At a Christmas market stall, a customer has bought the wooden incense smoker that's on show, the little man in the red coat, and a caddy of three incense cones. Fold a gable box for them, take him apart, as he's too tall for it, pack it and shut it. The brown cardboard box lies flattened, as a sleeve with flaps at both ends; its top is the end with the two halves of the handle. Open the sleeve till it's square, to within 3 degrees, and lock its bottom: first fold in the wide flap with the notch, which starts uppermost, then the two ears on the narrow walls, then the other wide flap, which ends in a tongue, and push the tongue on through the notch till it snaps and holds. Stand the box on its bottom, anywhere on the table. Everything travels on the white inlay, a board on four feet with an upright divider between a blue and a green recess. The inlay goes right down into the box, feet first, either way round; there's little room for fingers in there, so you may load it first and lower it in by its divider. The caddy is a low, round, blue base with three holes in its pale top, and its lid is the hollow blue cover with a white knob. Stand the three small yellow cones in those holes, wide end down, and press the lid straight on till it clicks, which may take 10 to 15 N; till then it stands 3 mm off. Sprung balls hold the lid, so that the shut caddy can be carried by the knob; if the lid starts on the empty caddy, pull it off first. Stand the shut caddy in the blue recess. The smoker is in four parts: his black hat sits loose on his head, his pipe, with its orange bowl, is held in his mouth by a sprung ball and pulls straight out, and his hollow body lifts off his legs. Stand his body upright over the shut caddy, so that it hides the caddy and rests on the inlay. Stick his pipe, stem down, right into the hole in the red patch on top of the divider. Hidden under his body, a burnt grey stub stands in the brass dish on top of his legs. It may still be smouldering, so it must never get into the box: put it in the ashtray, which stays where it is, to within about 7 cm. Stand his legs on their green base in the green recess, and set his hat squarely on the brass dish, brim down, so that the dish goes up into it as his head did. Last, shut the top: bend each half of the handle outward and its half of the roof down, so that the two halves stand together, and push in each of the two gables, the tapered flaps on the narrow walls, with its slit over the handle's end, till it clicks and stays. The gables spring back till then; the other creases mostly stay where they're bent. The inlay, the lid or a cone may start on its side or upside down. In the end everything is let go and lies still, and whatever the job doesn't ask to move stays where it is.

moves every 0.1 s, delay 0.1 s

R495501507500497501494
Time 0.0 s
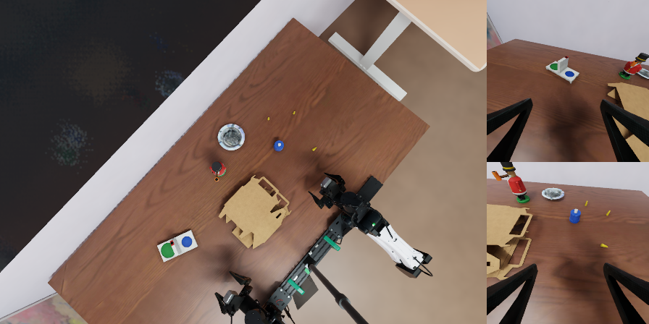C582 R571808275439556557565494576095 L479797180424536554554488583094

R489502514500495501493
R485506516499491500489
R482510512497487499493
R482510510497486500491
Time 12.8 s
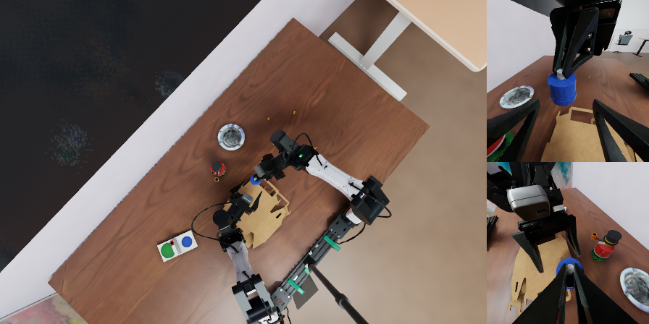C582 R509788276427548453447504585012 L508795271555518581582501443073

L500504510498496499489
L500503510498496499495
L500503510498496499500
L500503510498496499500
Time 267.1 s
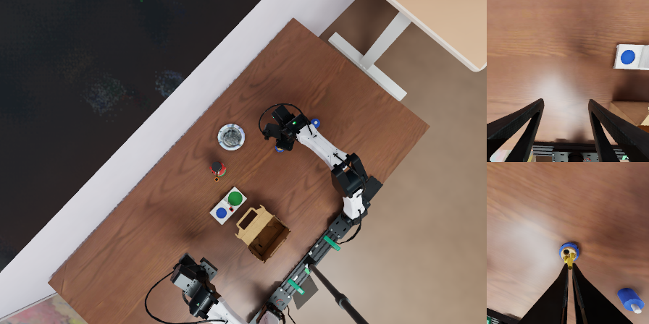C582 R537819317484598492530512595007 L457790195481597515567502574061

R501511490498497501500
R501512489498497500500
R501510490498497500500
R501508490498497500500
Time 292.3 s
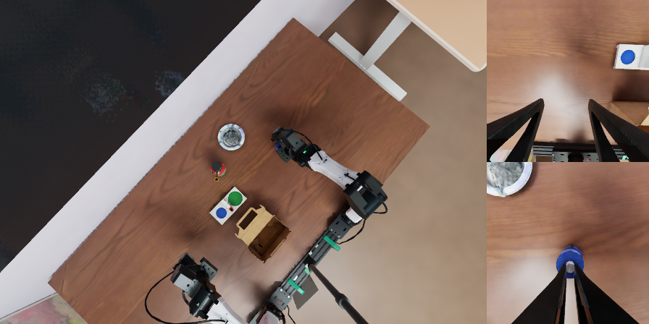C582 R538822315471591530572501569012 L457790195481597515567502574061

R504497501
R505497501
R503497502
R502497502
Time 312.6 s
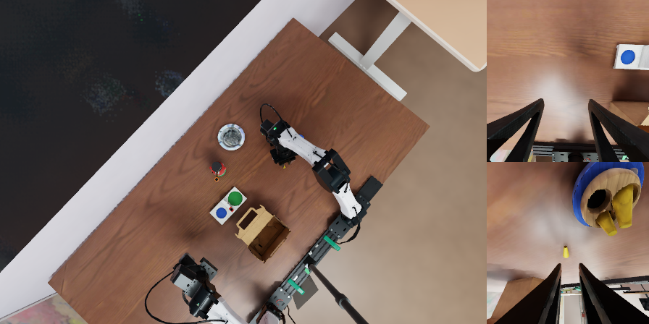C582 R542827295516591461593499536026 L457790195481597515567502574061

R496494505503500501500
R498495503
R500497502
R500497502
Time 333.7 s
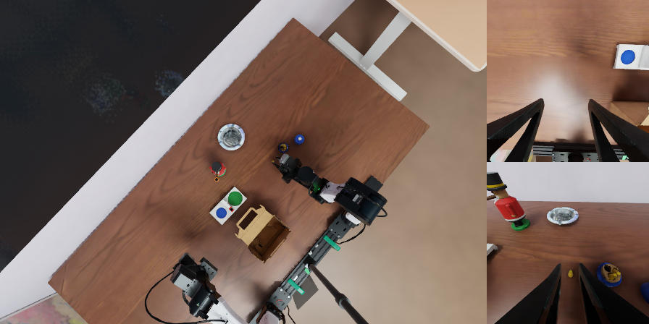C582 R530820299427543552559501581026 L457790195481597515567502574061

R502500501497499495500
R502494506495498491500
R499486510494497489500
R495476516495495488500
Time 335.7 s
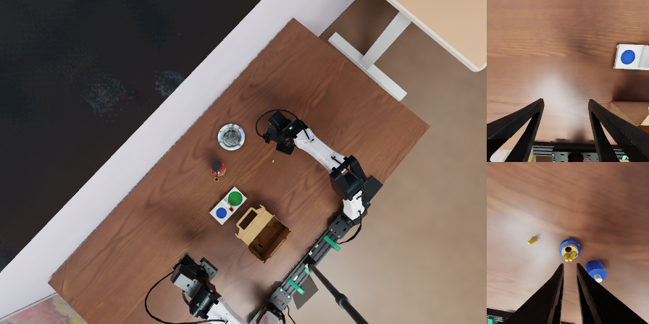C582 R541820315498600498536503593019 L457790195481597515567502574061

R501507504500500496500
R501506502500500497500
R501505501
hold
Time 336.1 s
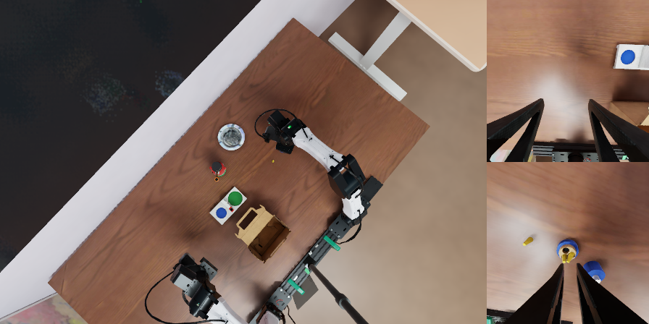C582 R541822316500600498536502593019 L457790195481597515567502574061

hold
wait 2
R499500499500503501500
R500500499500506501500
R500500498502515502500
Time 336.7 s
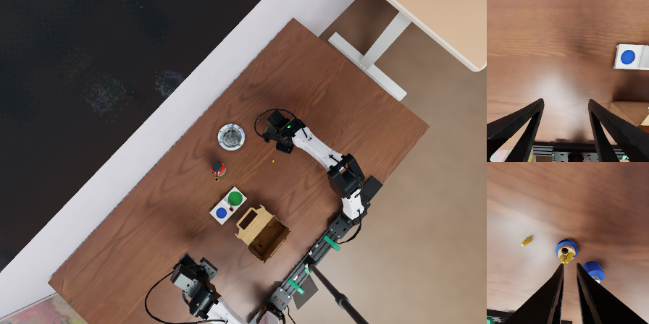C582 R541822316501600498536502593019 L457790195481597515567502574061

R501500498502523503500
R503500496503531504500
R505498495504536504500
R505493495506539505500
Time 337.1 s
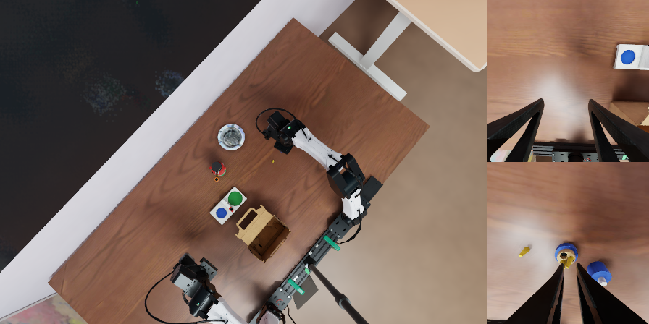C582 R541825316500600500554501584019 L457790195481597515567502574061

R503489497507540506500
R504488497507541506500
R504490496506541506500
R504491495506541505500
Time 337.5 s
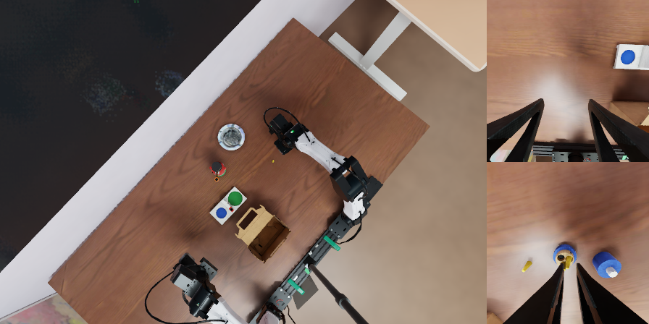C582 R542825317497600507581499558019 L457790195481597515567502574061

R504492495506540505500
R504491496507537505500
R504491497507533505500
R504491497506528505500
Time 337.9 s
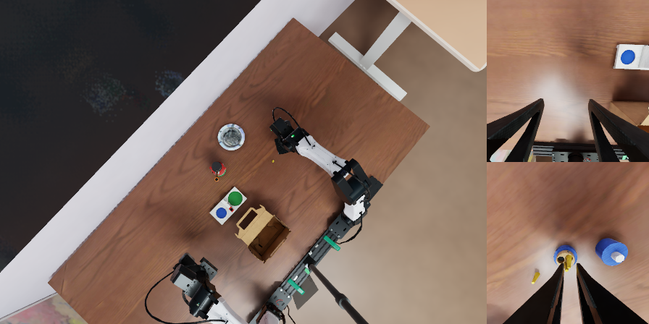C582 R543825316498599512597499525019 L457790195481597515567502574061

R504491497505524504500
R504491497504518503500
R503491498504513503500
R503491497504508502500
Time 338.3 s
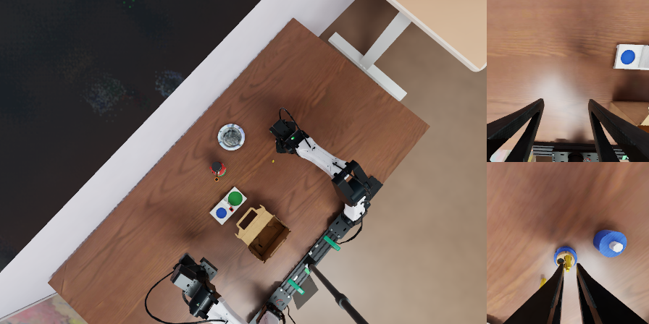C582 R543825316499599516600500504019 L457790195481597515567502574061

R502491497503505502500
R502491497503503502500
R502491498503502502500
R501493498503501501500
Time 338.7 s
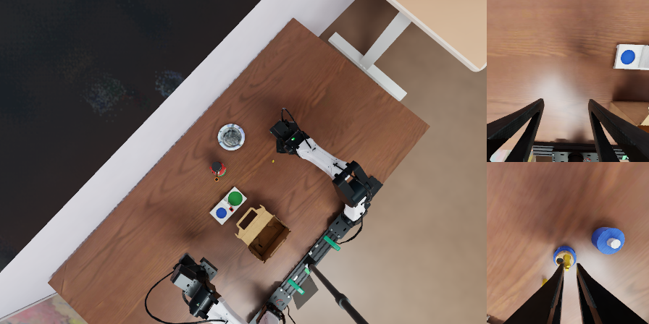C582 R543824316499599517600501499019 L457790195481597515567502574061

R500496499
hold
hold
hold
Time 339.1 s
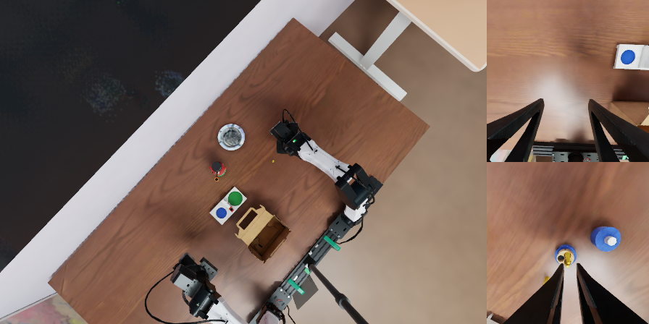C582 R543822316499598519600502499019 L457790195481597515567502574061

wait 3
R499501500
R498502500
R497503499
R496503499500499501500
R497507499499499500500
R499511499
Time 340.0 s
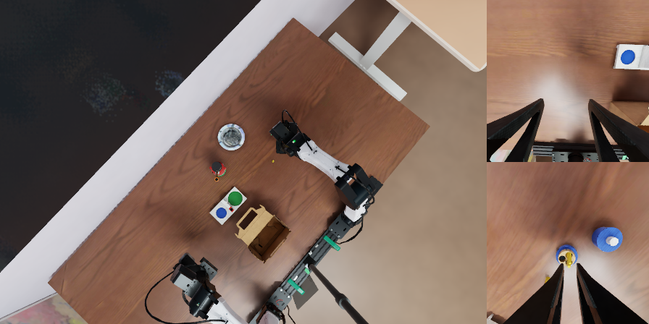C582 R543822316498598520600502499019 L457790195481597515567502574061

R499513499498499498500
R500514498497499498500
R501515497497499497500
R501518497496499497500
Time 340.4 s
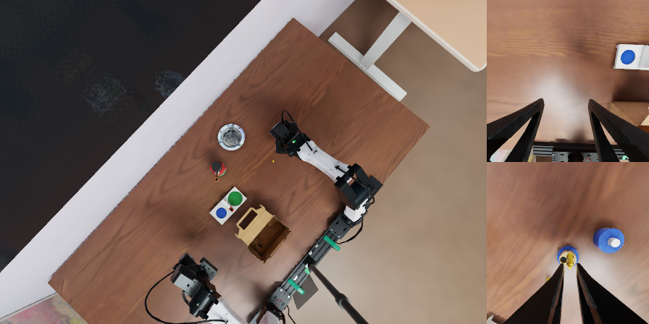C582 R542823316497598521600503499019 L457790195481597515567502574061

R501520497496499497500
R501521497496499496500
R501519497496499497500
R501516497496499497500
R501514498497499497500
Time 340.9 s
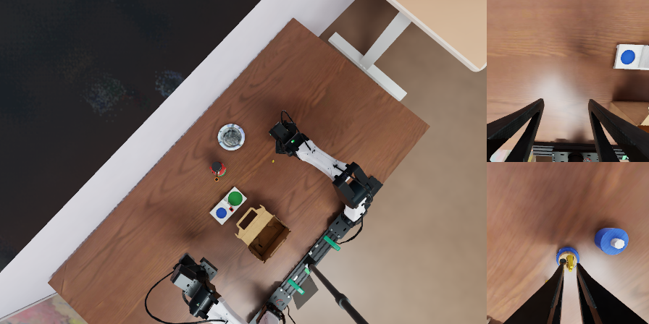C582 R542825316498598520600502499019 L457790195481597515567502574061

R501514498497499498500
R501514498497499498500
R501514498497499497500
R501511497497500498500
R500506499
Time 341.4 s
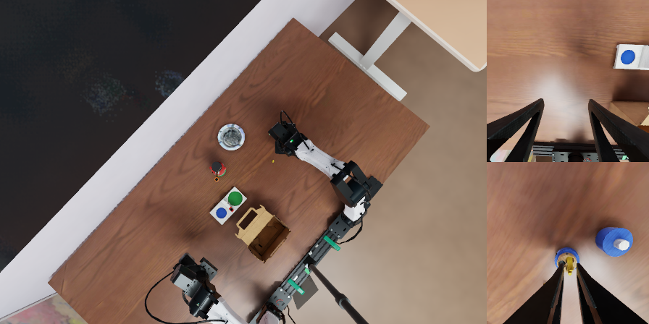C582 R542827316500598518600500499019 L457790195481597515567502574061

hold
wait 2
R499499500500500500493
R499499500500500500493
hold
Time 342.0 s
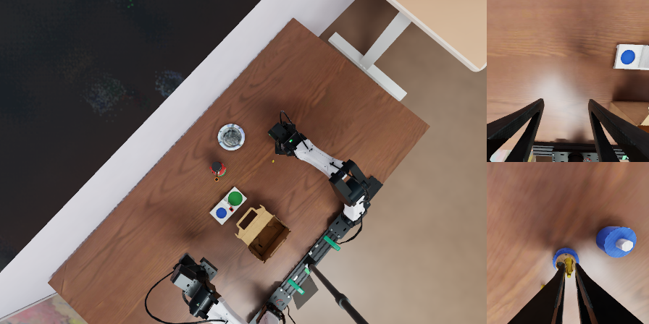C582 R543828315500598517600500499014 L457790195481597515567502574061

hold
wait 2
R499499500500500500495
R499499501500500501495
R499499501
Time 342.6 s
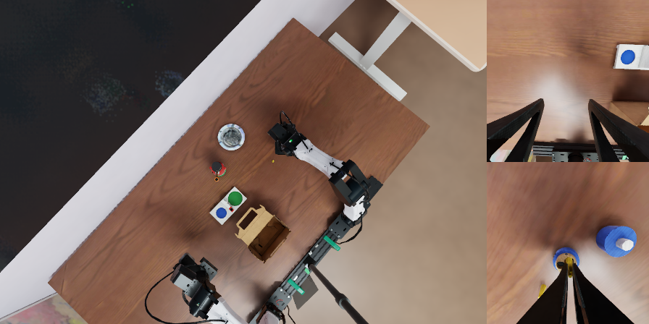C582 R543828315501599517600499499008 L457790195481597515567502574061

hold
hold
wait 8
R499498501495500500500
R499497501490500500500
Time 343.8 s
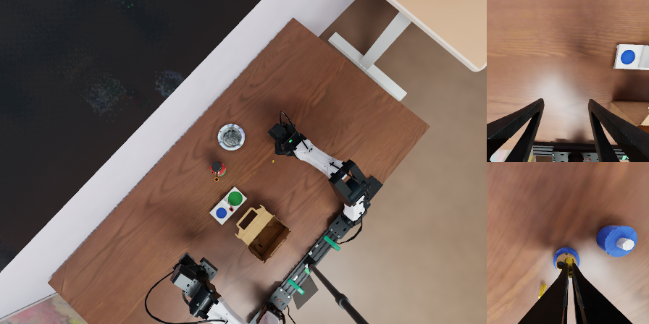C582 R542828315500599516600500499007 L457790195481597515567502574061

R499498503487500500500
R502500503486500500500
R502502503485499500500
R501502502485499501500
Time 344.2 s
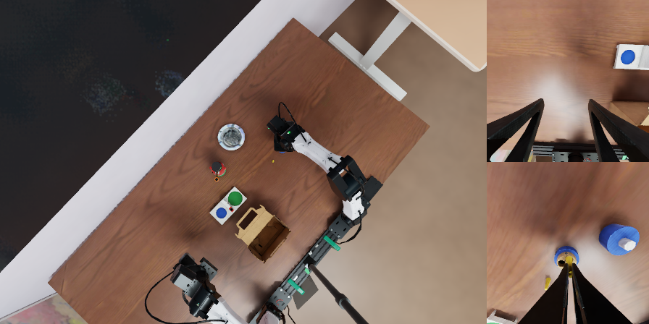C582 R541826315500600503600500499007 L457790195481597515567502574061

R500503502485499501500
R501503501484499501500
R501503501489499501500
R501503501494499502500
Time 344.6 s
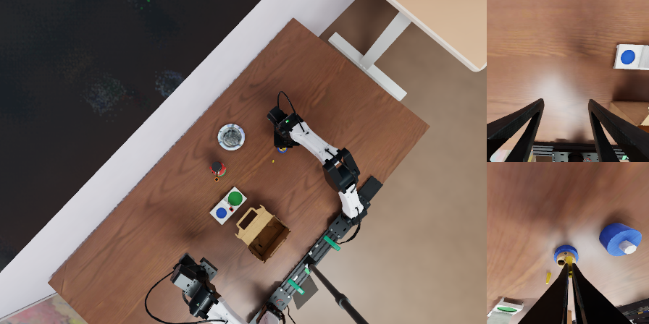C582 R541826316501599487600499499007 L457790195481597515567502574061

R501503500
R503503499
R504503500
R504504500
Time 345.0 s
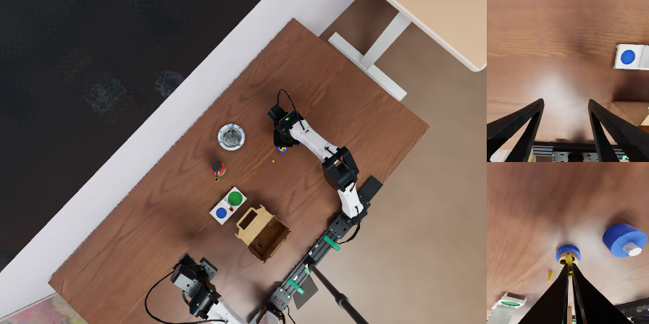C582 R541826316499599484600501499007 L457790195481597515567502574061

R504503500
R503503500
R503503500
R503503500
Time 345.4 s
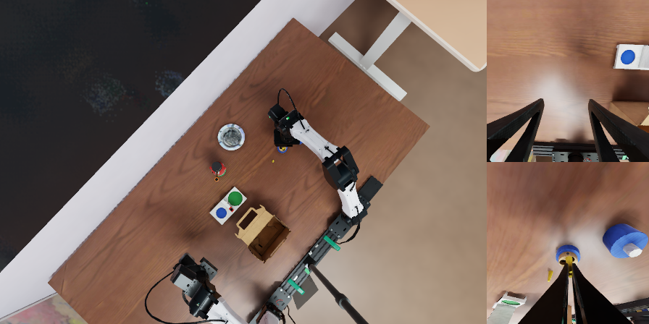C582 R541826316498599483600502499007 L457790195481597515567502574061

R503503499
R502503499
R503503499
R502502499
R502503499
R502502499
R502502499
R502502499
R502502500
R502502500
R502499500
R502496500
R502491500502500500500
R499485502504500502500
R499482501504498503500
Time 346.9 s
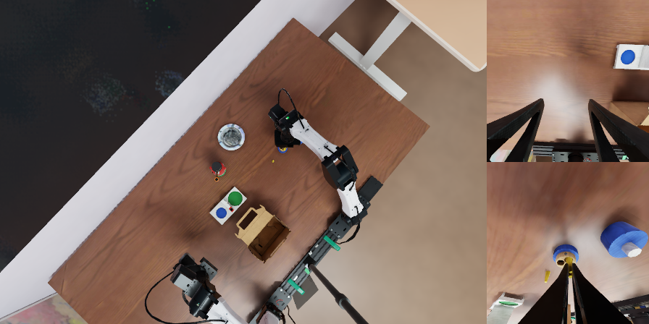C582 R542827315500598481600500499007 L457790195481597515567502574061

R499481500505496503500
R501478497506490503500
R503475494507485504500
R504473491509480505500
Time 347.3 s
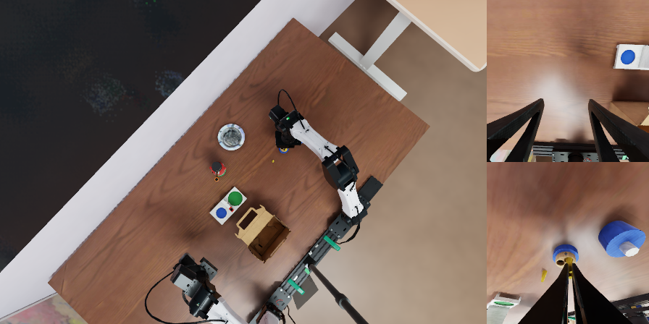C582 R544827314502598481600499503007 L457790195481597515567502574061

R503470489510476506500
R503471488511474507500
R502473487511472507500
R503479485510471507500
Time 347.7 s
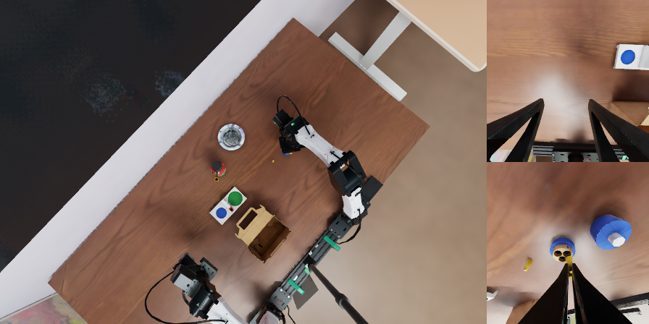C582 R548825310504599486597500523007 L457790195481597515567502574061

R503483484510471506500
R503490485509472506500
R501494487509473506500
R499496490508476506500
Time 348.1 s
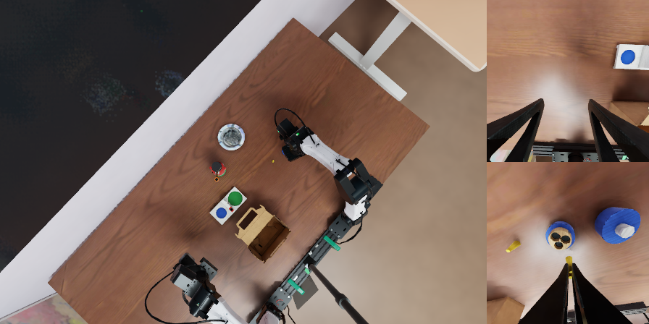C582 R552826305503600492588501547007 L457790195481597515567502574061

R498496492507479505500
R495491495506485505500
R493487498506489505500
R491485499506492506500
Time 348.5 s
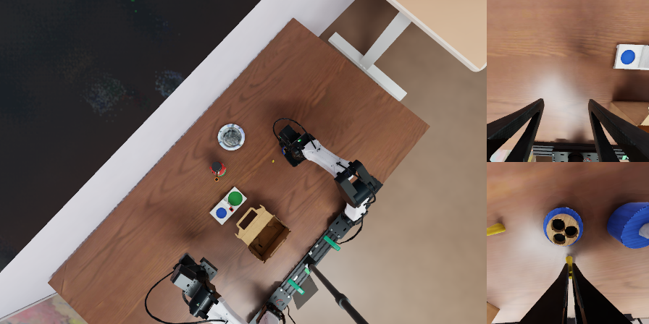C582 R555831302504600494579500562007 L457790195481597515567502574061

R490487500506494506500
R490490500504495505500
R490493500503496504500
R490493500503497504500
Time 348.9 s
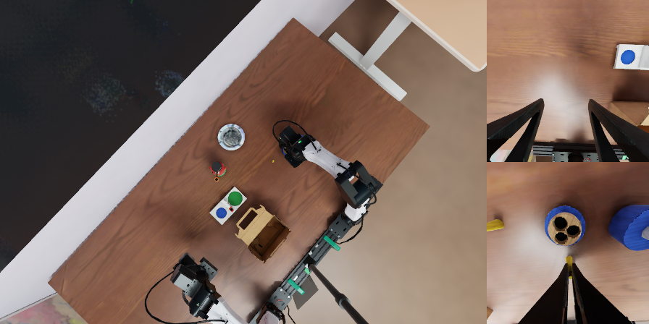C582 R555831302504600495576500565007 L457790195481597515567502574061

R490496500503497504500
R490499500502497503500
R490501500502497503500
R490501500502498503500
R491501500502498503500
R491501500502498503500
R491501500502498503500
R491501500502498503500
R491501500502498503500
R491501500502498503500
R491501500502498503500
R493500500501498503500
R495500500501499502500
R497499500
R498499500501499501500
R498499499
R497499499
R497499500
R497499500
R497499499
R498499499
R498499499
hold
R498499500
R498498500
R498497500
R498496501501500502500
R498496501
R498496500
R498496500
R498496500
R498496500
R498496500
R498497500
R498497500
R498495501
R497493501502500502500
R497491502502500503500
R496489502503500503500
R496490502503500503500
R496490502503500503500
R497490502503500503500
R496490502503500503500
R496490502503500503506
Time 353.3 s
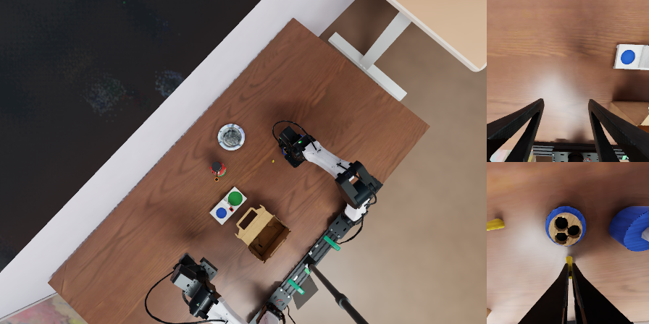C582 R555831302503600496576500565007 L457790195481597515567502574061

R496490502502500503506
R497491502
R498494501
R499497500
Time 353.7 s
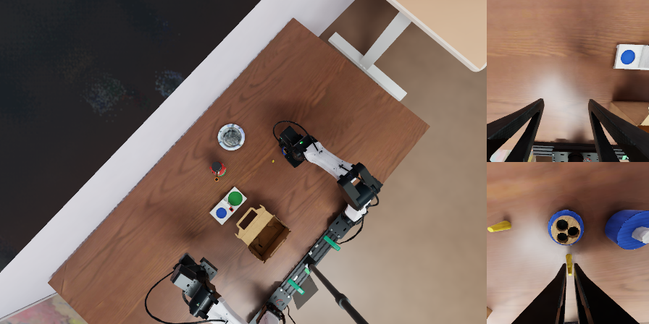C582 R554829303502600498576500565012 L457790195481597515567502574061

hold
R499499500500500500510
R499499500500500500510
R499499500500500500505
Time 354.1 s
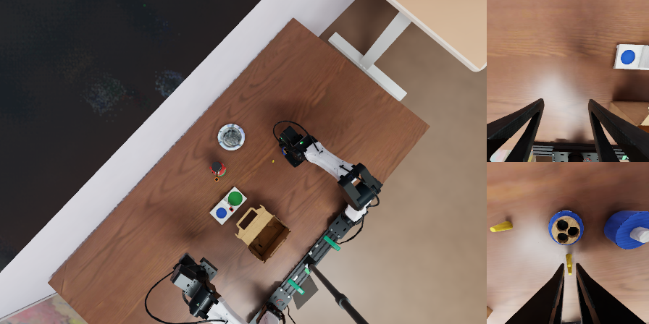C582 R554829303501600499576500565020 L457790195481597515567502574061

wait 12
R500499500501500502500
R501499499502500503500
R504499496505500505500
R508502491507500506500
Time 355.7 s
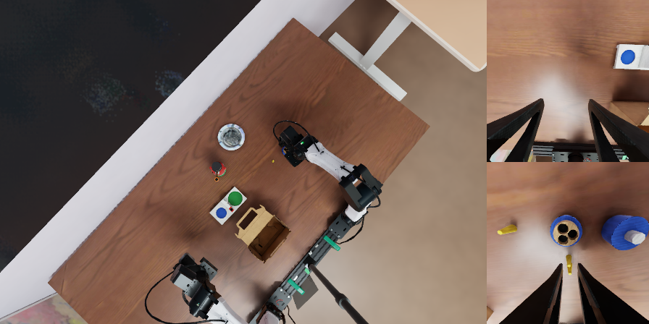C582 R553827304498600502576500566022 L457790195481597515567502574061

R513505486507501507500
R514506485507501507500
R513507486505501505500
R512508487504501505500
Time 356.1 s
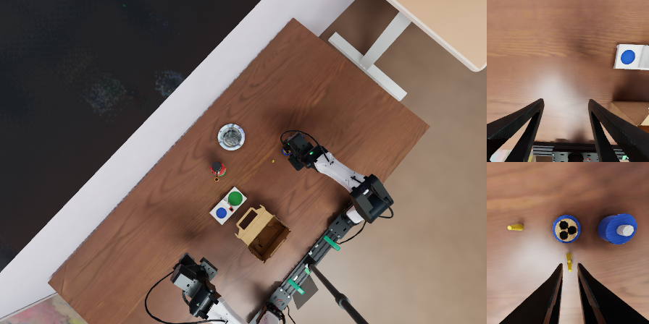C582 R554826303487598514575500566022 L457790195481597515567502574061

R512509488505501505500
R512509488503501504500
R510511490
R508515492
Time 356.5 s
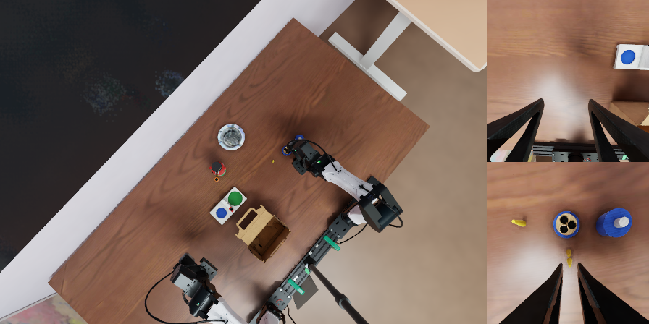C582 R556826301480595522575500566022 L457790195481597515567502574061

R508515493
R508513493497501499500
R507512493497501499500
R507512493497501499500
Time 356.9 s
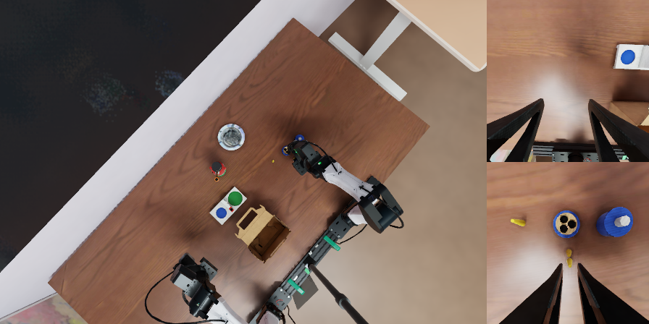C582 R556826301480595523575500566022 L457790195481597515567502574061

R508511493497501498500
R507511493497501498500
R506509495497501499500
R504507497
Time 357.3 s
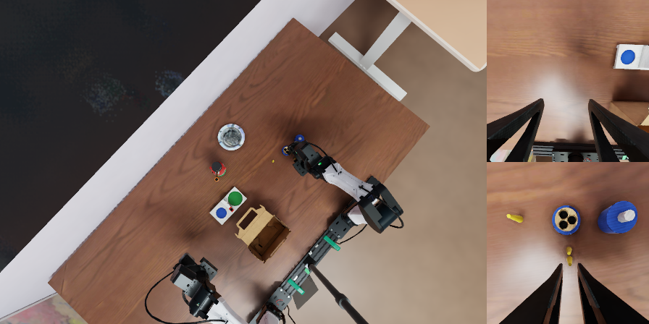C582 R557828300480595522575500566022 L457790195481597515567502574061

R502505498
R501503498
R501503499
R500503499
R501503499
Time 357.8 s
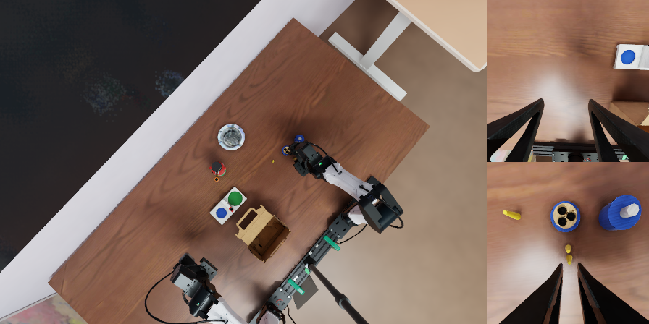C582 R557829299480596521576501565022 L457790195481597515567502574061

hold
hold
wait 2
R498502502
R497504503
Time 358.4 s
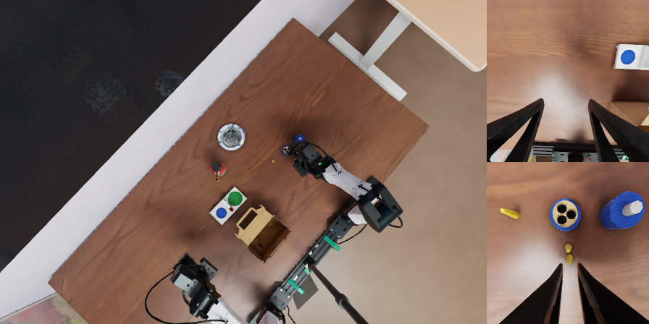C582 R558829299481596521576501565022 L457790195481597515567502574061

R497503502
R497500502501499500490
R497498502501499501490
R498498502501499500495
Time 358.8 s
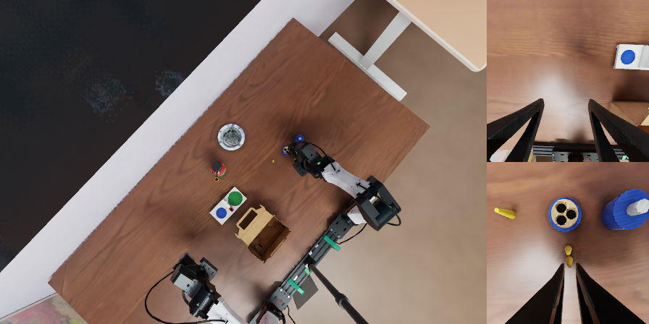C582 R557831299481596520576501565015 L457790195481597515567502574061

R498498501
R498498501
R498498501
R498498501501499500495
R499498501501500500495
R499498502
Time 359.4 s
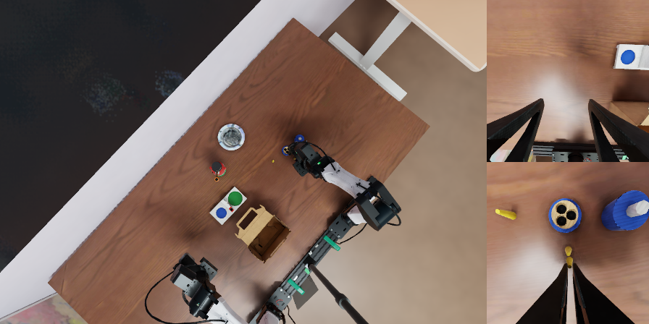C582 R557831300481596521576501565007 L457790195481597515567502574061

R499498502
R499498502
R499498501
R499498501
R499498502
R499499501
R499498501
R499498501
R499499502
R499499502
R499499501
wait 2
R499495501501500501500
R500492501
R500486501503500502500
R500481500504500503500
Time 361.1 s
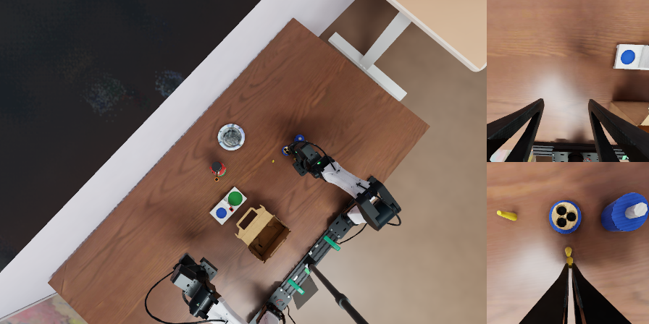C582 R557830300481596521576501565006 L457790195481597515567502574061

R500478501504500504500
R501480500504500503500
R499483501501500501500
R497483502
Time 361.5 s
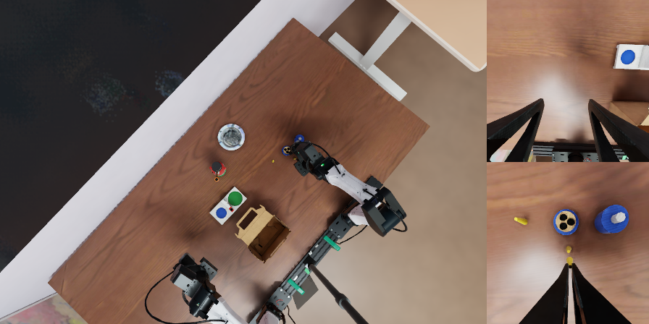C582 R557824300478594524576501565006 L457790195481597515567502574061

R491477509497500498500
R486473512495499495500
R477481520493499494500
R476495520492499493500
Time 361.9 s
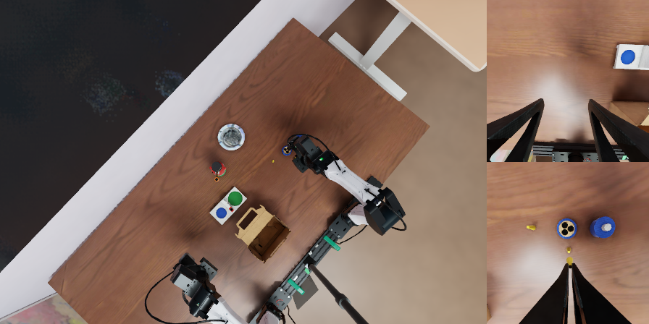C582 R554816303481596520576501565006 L457790195481597515567502574061

R484504513493500494500
R488510509493500494500
R490511507494500494500
R492511506495500496500
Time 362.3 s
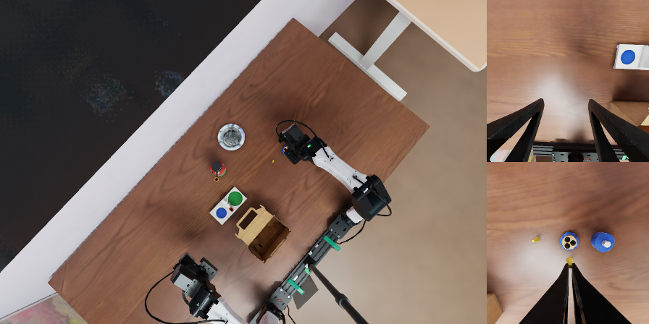C582 R547815309487598512575501566006 L457790195481597515567502574061

R496511502496500496500
R498509502496500497500
R498507501497500497500
R500507499498500498500
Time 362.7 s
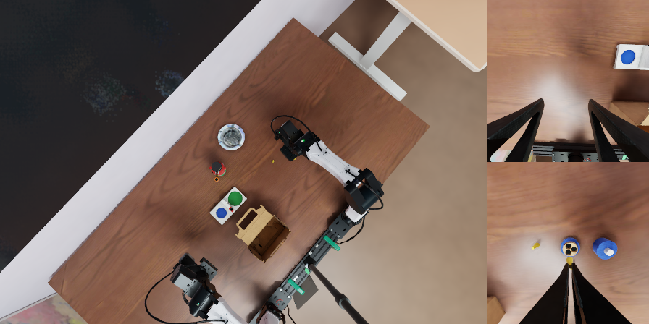C582 R545817311490599509575501566006 L457790195481597515567502574061

R502509498498500498500
R502512497497500497500
R502514497497500497500
R501515498497500497500
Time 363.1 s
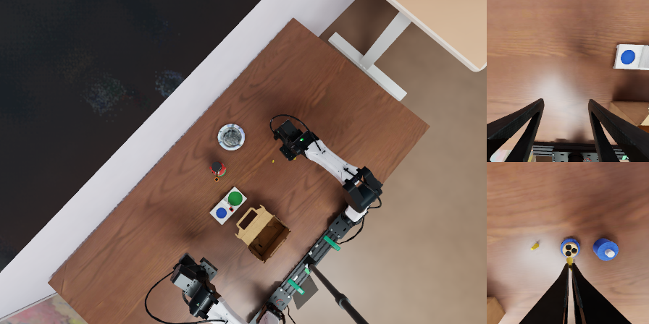C582 R545818311491599508575501566006 L457790195481597515567502574061

R501514498497500498500
R500514499497500498500
R500511499
R500509499
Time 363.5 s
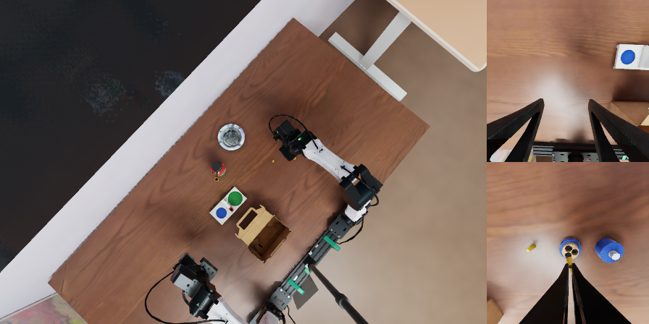C582 R546821310493600506575501566006 L457790195481597515567502574061

R500506499
R500505499
R500505499
R500505499
R500505499
R500503499
